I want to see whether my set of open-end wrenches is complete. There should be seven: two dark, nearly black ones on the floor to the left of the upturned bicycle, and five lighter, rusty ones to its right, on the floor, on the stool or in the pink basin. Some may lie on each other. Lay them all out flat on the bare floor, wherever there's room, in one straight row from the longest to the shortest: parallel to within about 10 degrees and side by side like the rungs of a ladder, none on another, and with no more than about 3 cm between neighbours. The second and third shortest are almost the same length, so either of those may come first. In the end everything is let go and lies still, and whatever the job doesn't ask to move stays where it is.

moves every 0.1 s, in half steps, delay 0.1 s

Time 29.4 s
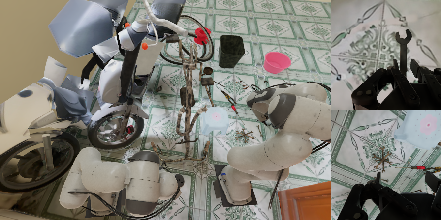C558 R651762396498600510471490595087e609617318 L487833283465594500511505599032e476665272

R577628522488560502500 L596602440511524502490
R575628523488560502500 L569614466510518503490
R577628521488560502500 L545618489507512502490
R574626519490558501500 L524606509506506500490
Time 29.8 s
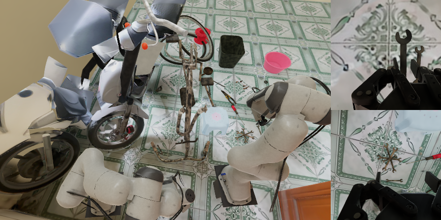C558 R660778397499600504499496600087e616625336 L497844273464593505520502598032e477675262

R574622519491556499500 L514592516504504501490
R563604517493548498500 L511572513
R552588516493540498500 L513556508
R536558513497528499500 L513540506
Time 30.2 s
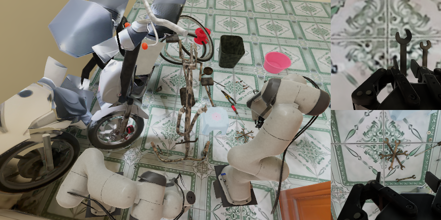C558 R667791398499600501520499598087e621634347 L498852274463593507521501598032e479684261

R525534513499518498500 L510528505
R516518509500512500500 L506522506502502499514
R511508507500508500500 L504518507502502499507
R510506503500506500500 L503518508502502499507
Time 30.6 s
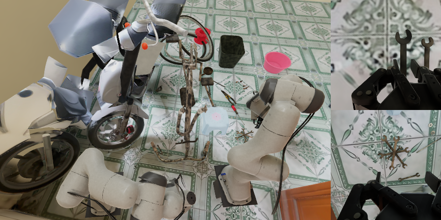C558 R670797399500600499527500596087e623639352 L499855274464593507521501598036e479687261

R507506502500506500500 L503518508
R506506500 L503516508
R504506499 L502514506
R502506499 L503510503
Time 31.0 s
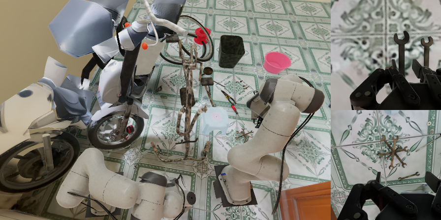C558 R671797400500600500529500596087e623639352 L499856275464593508521500598039e479688261

L502504499
hold
hold
hold
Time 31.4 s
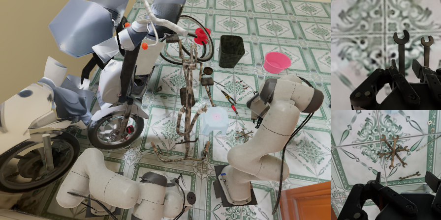C558 R671798400500600499530500595087e624641354 L499857275464593508522500598039e479688261

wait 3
R500518500 L500480500
R502538499500502500500 L500462500
R504574499499504498500 L496436506
R506602500499506496500 L489410512
R507628502499506498500 L469388538496500495500
R508642504501508497500 L449376562493500492500
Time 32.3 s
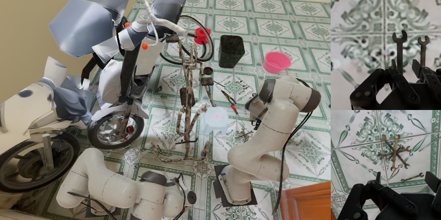C558 R671807398500600498533501594087e627648358 L500850276465593508521499598039e479682263

R511640507502510499500 L426380588490502489500
R513632508503510501500 L409388605487500486500
R512606511504506501500 L401398607484500484500
R511584513 L398402604482500485500
